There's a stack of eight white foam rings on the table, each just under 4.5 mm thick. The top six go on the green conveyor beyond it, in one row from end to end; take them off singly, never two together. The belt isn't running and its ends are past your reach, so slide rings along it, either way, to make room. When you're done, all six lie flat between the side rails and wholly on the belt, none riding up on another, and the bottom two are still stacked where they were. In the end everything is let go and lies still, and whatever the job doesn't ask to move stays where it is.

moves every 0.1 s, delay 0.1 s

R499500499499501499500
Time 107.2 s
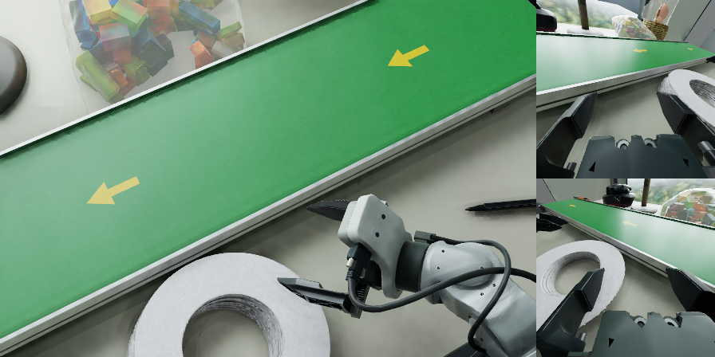C560 R508656318413534537539500592083e571637262 L441659289507528596598480499083e466641207

R499501498499501497500
R496501494497503494495
R495502492496504491495
R494503489495506488493
R493503488494507487495
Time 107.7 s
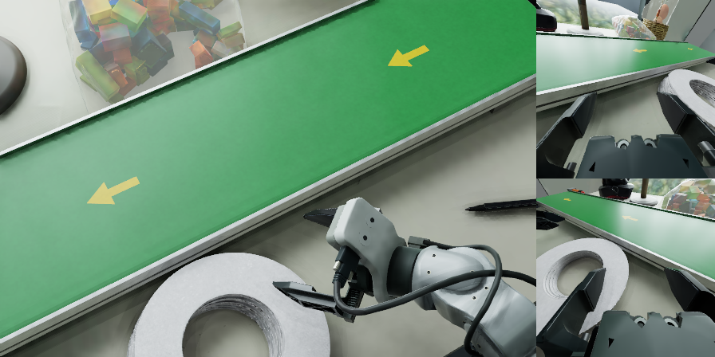C560 R507657316418542538543501590078e571637262 L441659289507528596598480499083e466641207

R495502491496504491500
R495503491496504491495
R496504492495504491500
R495502491495504491500
R499503493497503494500
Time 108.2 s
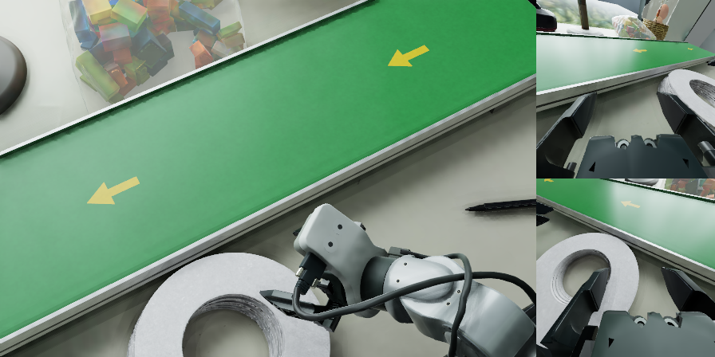C560 R504657313427555541549501587071e567639265 L441659289507528596598480499083e466641207

R499504493497503494500
R497503494496503493500
R496502493496503493500
R499503493497502493500
R500504494497502494500
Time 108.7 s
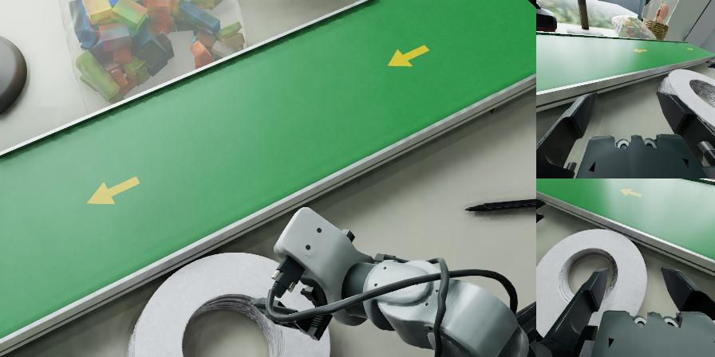C560 R503658310435565540554502584071e560641269 L441659289507528596598480499083e466641207

R499502497499501497500
R499501498
hold
hold
hold
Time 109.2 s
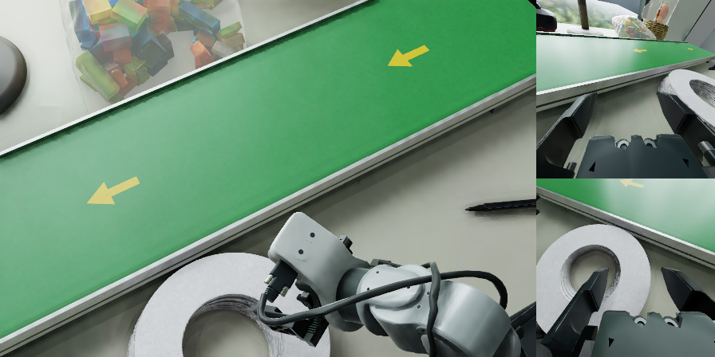C560 R502659309437567540555502584071e558641269 L441659289507528596598480498083e466641207

R500501500500500499495
R500502501500500499495
R500504501
R499507501
R500506502
R501507503
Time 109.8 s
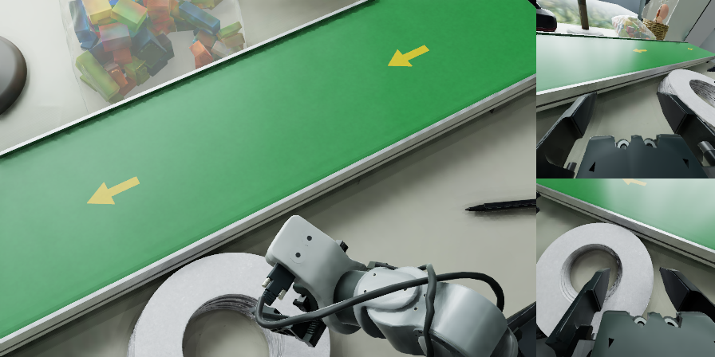C560 R502660309437567539554502584066e558641269 L441659289507528596598480498083e466641207

R501507503e510497500
R501506502e510496501
R499504499
R499504499
R501503501
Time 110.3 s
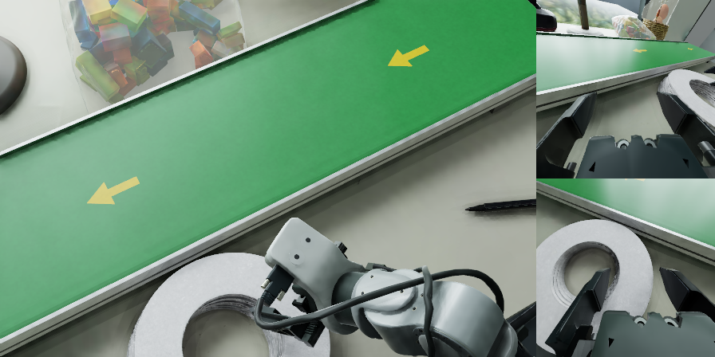C560 R502662309437567540555501584066e561640269 L441659289507528596598480498083e466641207

R501502501
hold
hold
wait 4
R500500500501500501475
R500500500501500501475
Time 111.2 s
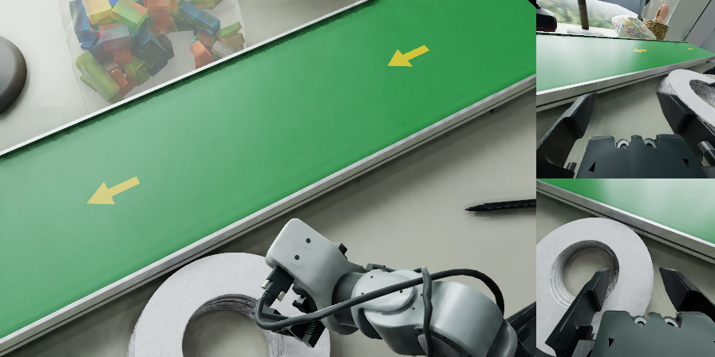C560 R502663309437567540555502584061e561640269 L441659289507528596598480498083e466641207

R500501500500500500487
R500500500500500500493
R501496500500500500493
R501492499500500500493
R501480498
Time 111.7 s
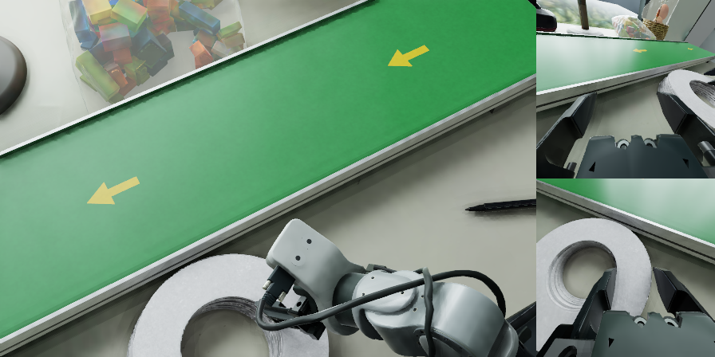C560 R502662309438567540555501584049e561640271 L441659289507528596598480498083e466641207

R500471497e488497518
R497469502500502500490e493488531
R493472504498502500490
R483482512495506501504
R477492520495509502500
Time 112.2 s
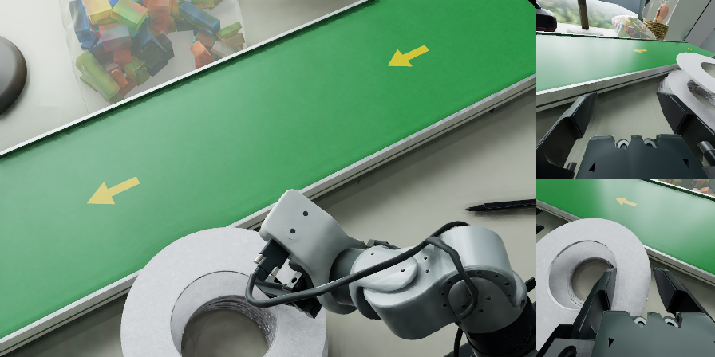C560 R499649313439566544558499581048e556636280 L441659289507528596598480498083e466641207

R481500520497509500490e489490517
R481504524498510500490e492489515
R478505528499511500504
R472505531499513501500
R482505522500509500490
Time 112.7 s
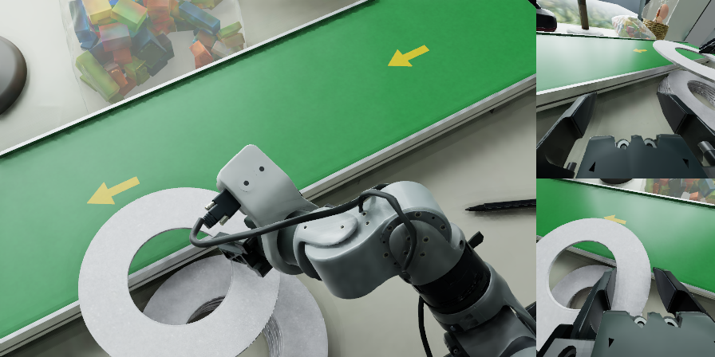C560 R491650323445567550569502573048e549633288 L441659289507528596598480498083e466641207

R484505523500510500490
R480504527500511500504e480490509
R475503531500512501500e474487510
R482504523500509500500
R485504519500508500490
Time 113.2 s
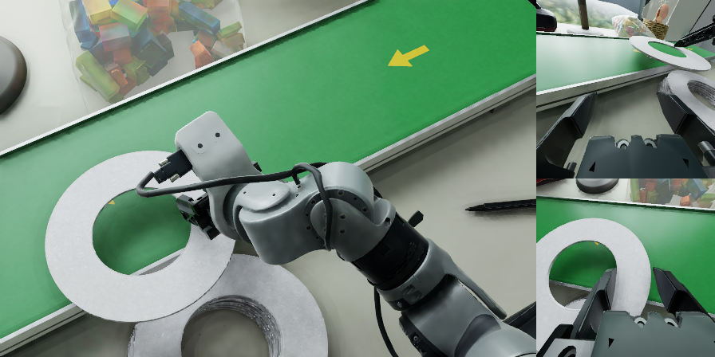C560 R481653334455568558580502560048e539629291 L441659289507528596598480498083e466641207

R486501518501508501490
R485499518501507501504
R488499515501506501500
R490498513501504501500
R491497510501503501490
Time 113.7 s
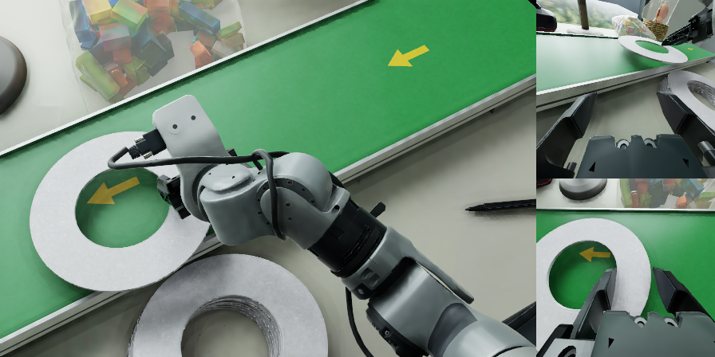C560 R477655341461569561585501552048e532626293 L441659289507528596598480498083e466641207

R491496509502503501490
R490496508502503501504
R490495508502502502500
R491494509502502502500
R493494506
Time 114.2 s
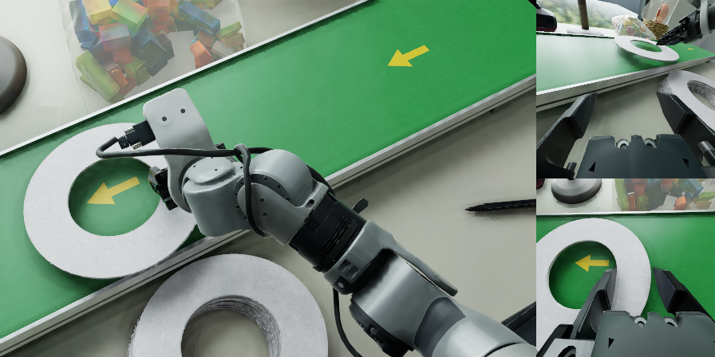C560 R475656344464569563587501549048e529624293 L441659289507528596598480498083e466641207

R494494503501501501490
R495493502
R495492502502499501504
R495492502
R495492502
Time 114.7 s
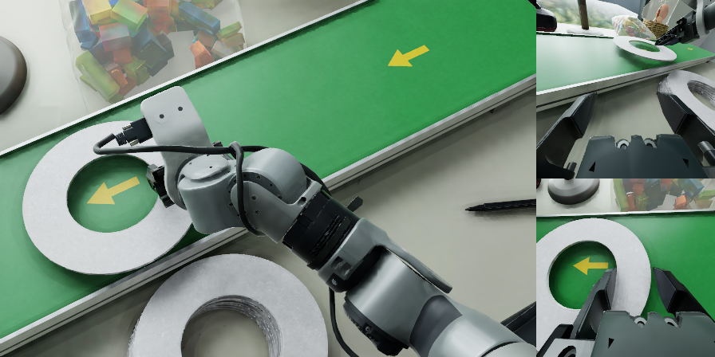C560 R474656344465569563588501548048e528623293 L441659289507528596598480498083e466641207

R496493501501500502490
R497495501
R498497500500500501504
R498498500
hold
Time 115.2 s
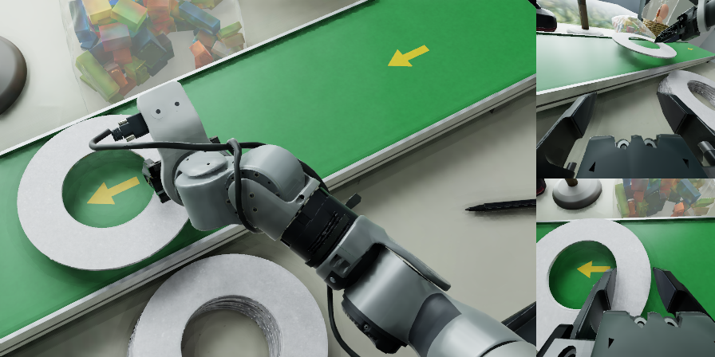C560 R473654345464568564588501548048e527622293 L441659289507528596598480498083e466641207

hold
R500501500500500500490
hold
R500502501500500500504
R500503501
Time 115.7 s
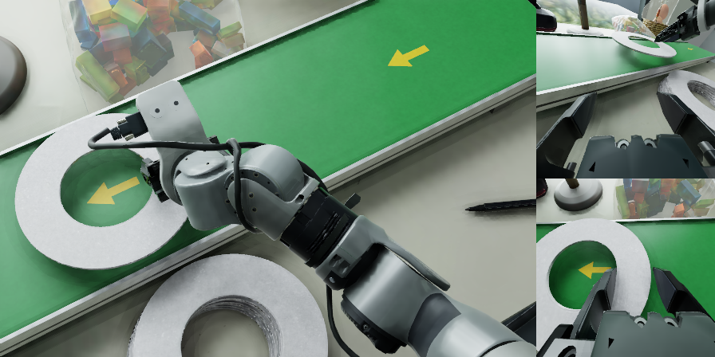C560 R473654345463567564588502548048e527622293 L441659289507528596598480498083e466641207

R499506504
R498507506
R499510506
R500510504501500499490
R500509503
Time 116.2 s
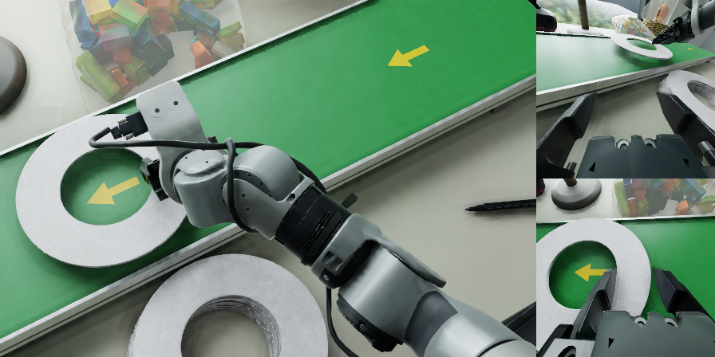C560 R472657347463568564588503548048e526621293 L441659289507528596598480498083e466641207

R500508503501500499504
R501509502
R501507501
R500505501501499499490
R501506500
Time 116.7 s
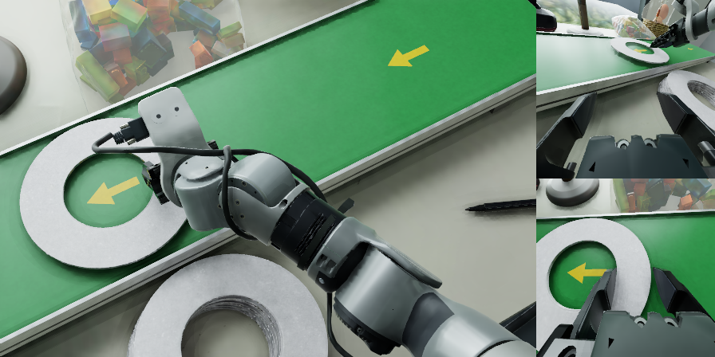C560 R472660347463567564588502548048e525621293 L441659289507528596598480498083e466641207

R501505500500500499504
hold
R502503500500500499518
R502501500500500499518
R501501500500500499512
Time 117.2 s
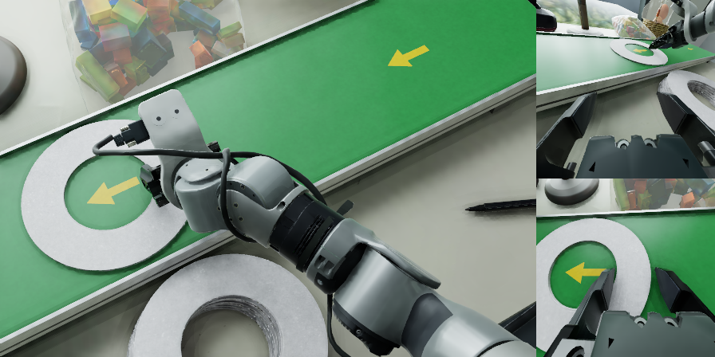C560 R472660347463567564588502548064e525621293 L441659289507528596598480498083e466641207

R502501500
hold
hold
R501498501
R501496500
R501490500
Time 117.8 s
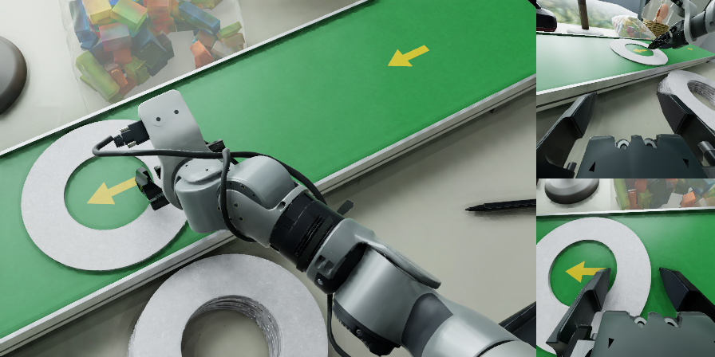C560 R472660347463568564587502548066e525621293 L441659289507528596598480498083e466641207

R500483500
R505480494499497501500
R509477488500495501500
R515480478500491501500
R519484470499489501500
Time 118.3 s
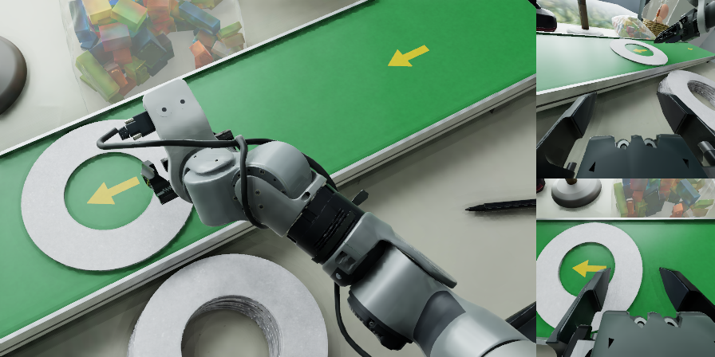C560 R476654344462568563585500552066e531623294 L441659289507528596598480498083e466641207

R516487474500490502500
R516490473500489502500
R520494472500489502500
R522496471500489502500
R521498469500488502500
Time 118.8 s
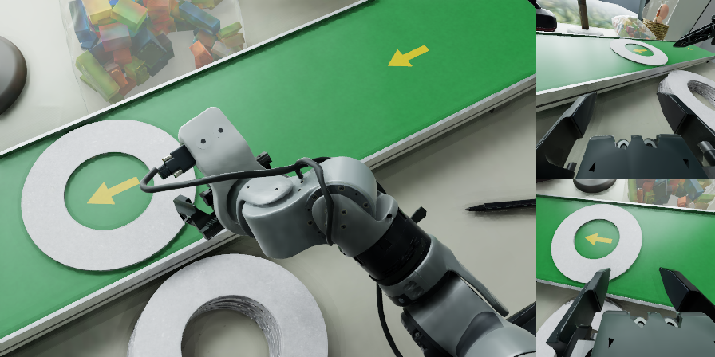C560 R485652333453568556577500564066e542629291 L441659289507528596598480498083e466641207

R522501469500488502500
R523503469500488502500
R521504470500488502500
R519505473499489502500
R516506478499491502500e531496489
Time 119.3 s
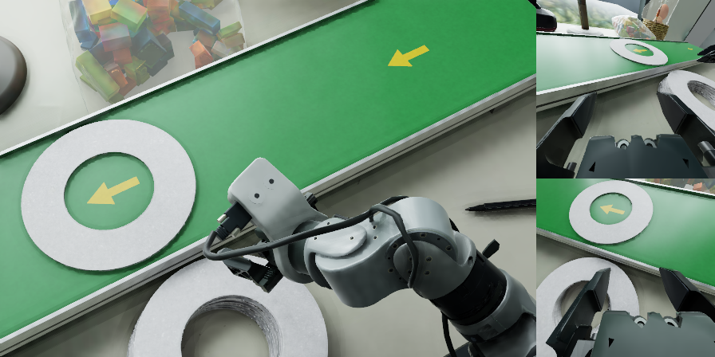C560 R495654320444568547565500576066e556633285 L441659289507528596598480498083e466641207

R512504486500495502500
R508505489500496501500
R506507489500497501500
R508508492500497500500
R507507494
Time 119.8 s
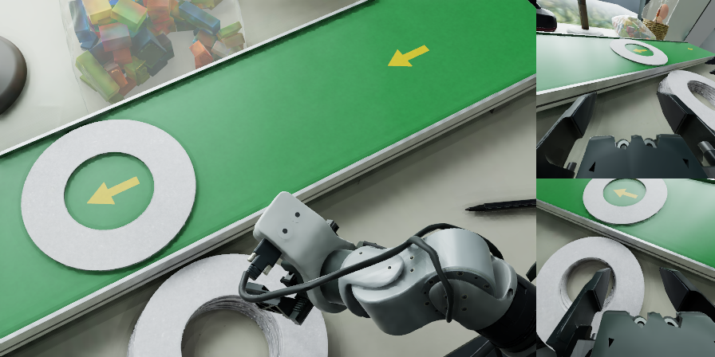C560 R500657313439567542557501582066e565632281 L441659289507528596598480498083e466641207

R506505496500499501500
R505505496
R506506497499499500500
R505507497
R506507498
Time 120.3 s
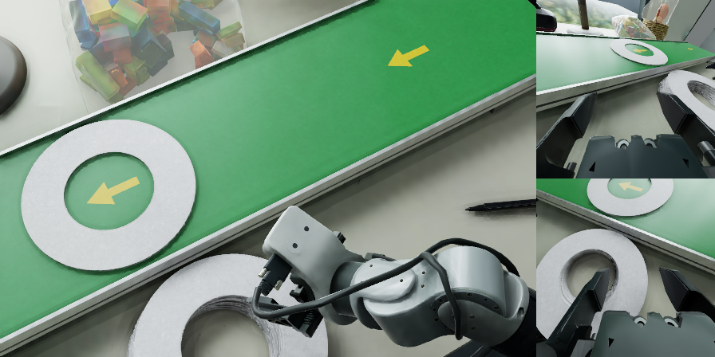C560 R501659311437566540555501584066e569632279 L441659289507528596598480498083e466641207

R504505499
R504503500
R503502500
R503502500
R503502500
R503502500
R503501500
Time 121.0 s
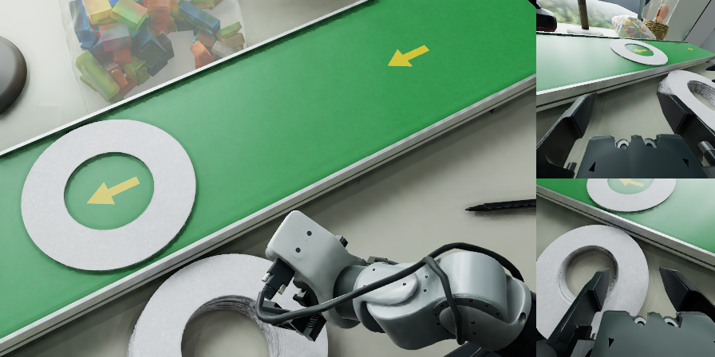C560 R502660310437567540554501584066e570631278 L441659289507528596598480498083e466641207

R502501501
hold
hold
hold
hold
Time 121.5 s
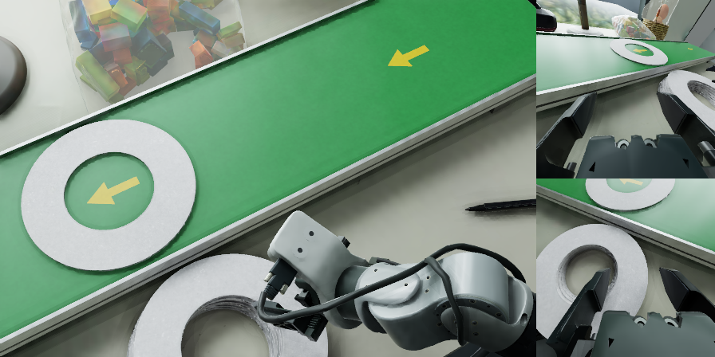C560 R502660310437567540555502584066e570631277 L441659289507528596598480498083e466641207

R500501500
R500502500
R500505500
R499507500
R498508500
R498508499
R498506499
R498505499
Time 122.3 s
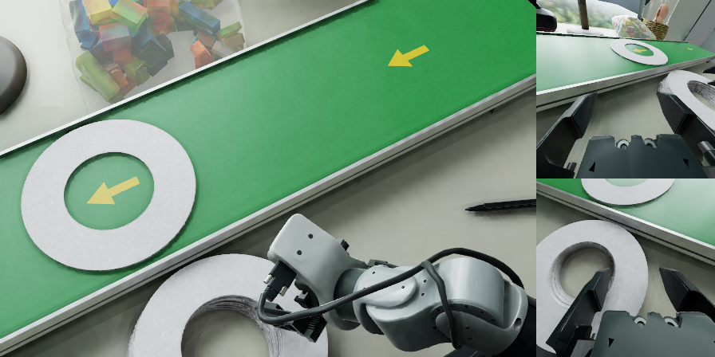C560 R503663311438567540555501583066e570632277 L441659289507528596598480498083e466641207

R498503499
R498501498
R498501498
R498500498
R498500498
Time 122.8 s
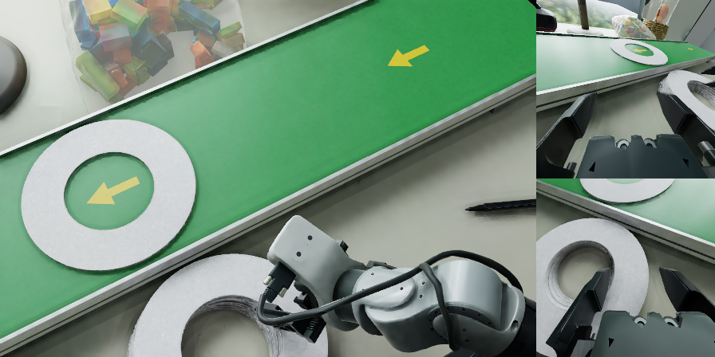C560 R502664311438567540555501583066e570632277 L441659289507528596598480498083e466641207

hold
hold
hold
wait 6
R500499500501499500476
R500500500501499500475
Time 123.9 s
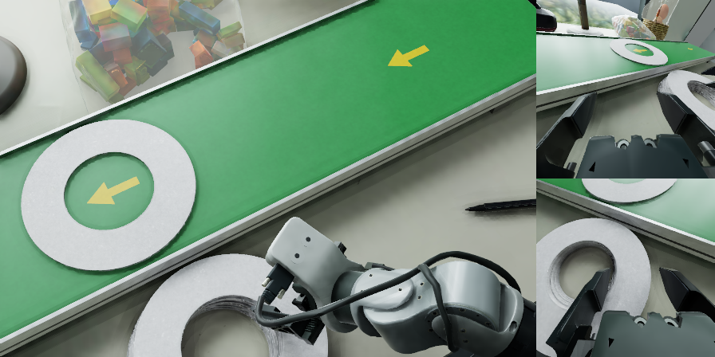C560 R502664310437567540555502584061e570632277 L441659289507528596598480498083e466641207

R500500500501500500486
R501500501500500500493
R502496500500500500493
R502491499500500500493
R502480498
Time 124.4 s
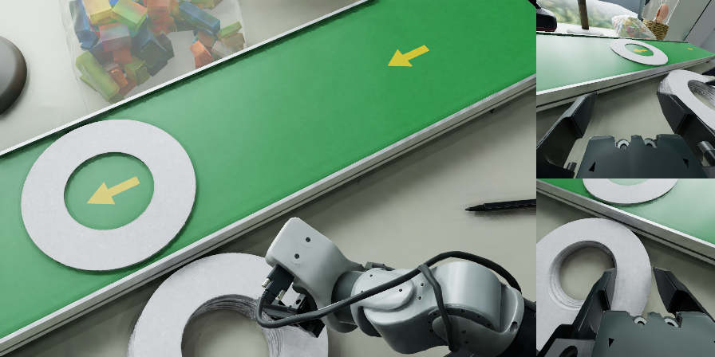C560 R502663310437567540554501584049e570632277 L441659289507528596598480498083e466641207

R503472497
R504467503500502500490
R506468509499504500490
R508478523499508500490
R510488532498511500490
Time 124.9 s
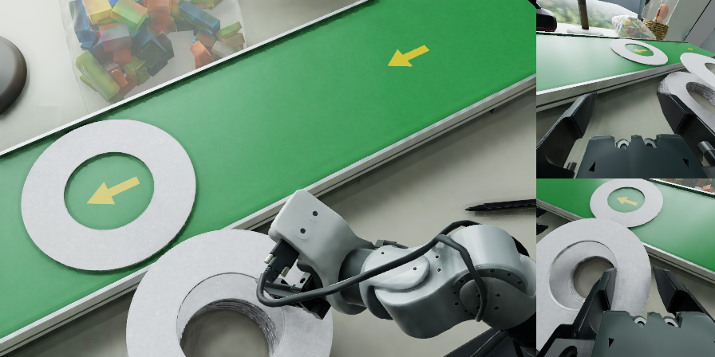C560 R503650312438565543557500582049e568630282 L441659289507528596598480498083e466641207

R509496530498511500490
R511499532498512500490e501492508
R512502536499513500490e500492507
R513502541499515500490
R513503542500515500490
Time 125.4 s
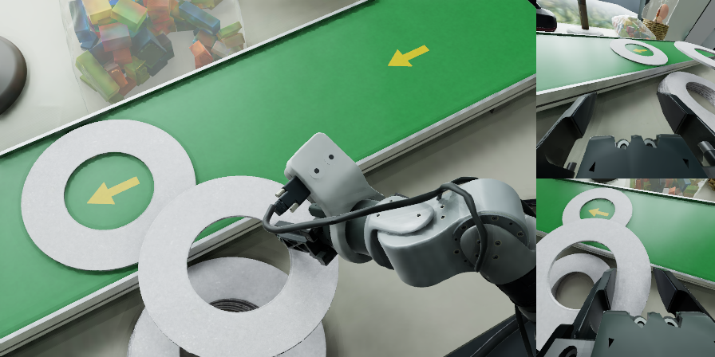C560 R507648326446566552570501571049e567627286 L441659289507528596598480498083e466641207

R514503543500516500490
R515503544500516500490
R510502530500511500490
R510503529499511500490
R510503533500512501490
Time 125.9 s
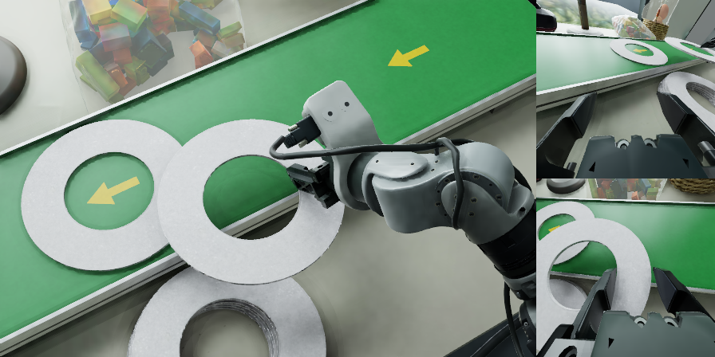C560 R513650342458567562583501555049e563625290 L441659289507528596598480498083e466641207

R513502541500515501490
R510502529500510500490
R510503529500510500490
R511503533500512500490
R513502540500515500490
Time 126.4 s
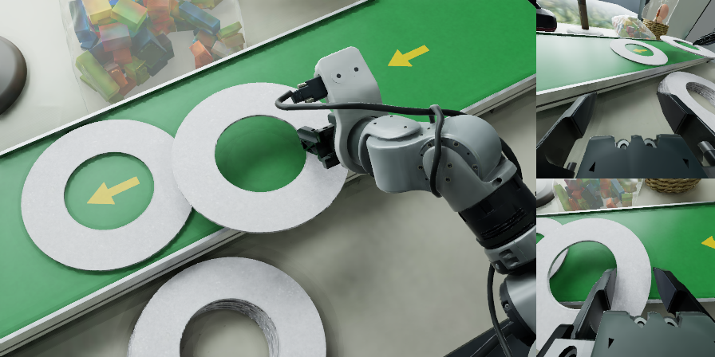C560 R516651355468567567591501542049e559623294 L441659289507528596598480498083e466641207

R513506537500514500490
R513509531500512500490
R511509525500509499490
R507510516500506499490
R504511510501504499490
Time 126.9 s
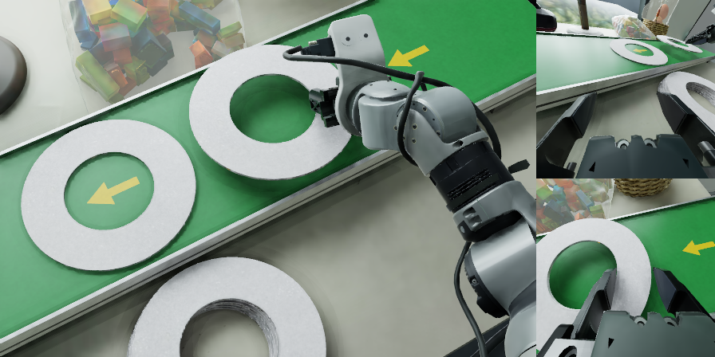C560 R521654368480567571597502525049e552619298 L441659289507528596598480498083e466641207

R501510506
R500504505
R500502503
R498502502
R498504501
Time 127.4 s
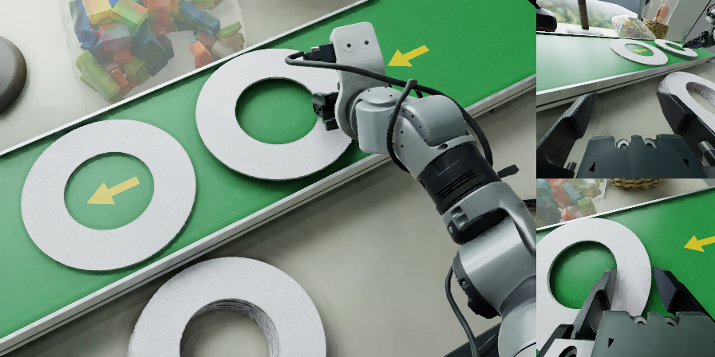C560 R522658370483567572597501523049e550619298 L441659289507528596598480498083e466641207

R498505500
R499504501
R498503501
R499502501
hold
